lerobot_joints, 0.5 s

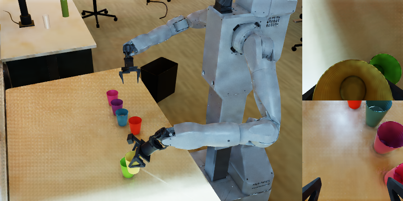R joints -11 -65 26 97 -23 -11 64, 509 -322 157, 12 69 -71, 99 -17 0, 89. L joints 20 53 -24 -90 46 45 11, 685 380 175, 66 -26 -71, -38 -92 -2, 75. Torso joints -277. Base. Head 0 55. Camera 949 1523 1306, -25 -79 -56, -95 30 0
{"right_j1.pos": -11.3, "right_j2.pos": -65.1, "right_j3.pos": 26.4, "right_j4.pos": 96.6, "right_j5.pos": -23.1, "right_j6.pos": -11.3, "right_j7.pos": 63.6, "right_grip.pos": 99, "left_j1.pos": 19.8, "left_j2.pos": 52.8, "left_j3.pos": -24.4, "left_j4.pos": -90.4, "left_j5.pos": 46.3, "left_j6.pos": 44.6, "left_j7.pos": 10.9, "left_grip.pos": 83, "t1.pos": -277.0, "forward.pos": 0.0, "left.pos": 0.0, "turn_left.pos": 0.0, "pan.pos": 0.0, "tilt.pos": 55.4}

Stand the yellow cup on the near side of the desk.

{"right_j1.pos": -11.3, "right_j2.pos": -65.1, "right_j3.pos": 26.4, "right_j4.pos": 96.6, "right_j5.pos": -23.1, "right_j6.pos": -11.3, "right_j7.pos": 63.6, "right_grip.pos": 100, "left_j1.pos": 19.2, "left_j2.pos": 47.9, "left_j3.pos": -29.4, "left_j4.pos": -101.3, "left_j5.pos": 51.5, "left_j6.pos": 49.4, "left_j7.pos": -2.8, "left_grip.pos": 78, "t1.pos": -277.0, "forward.pos": 0.0, "left.pos": 0.0, "turn_left.pos": 0.0, "pan.pos": 0.0, "tilt.pos": 55.4}
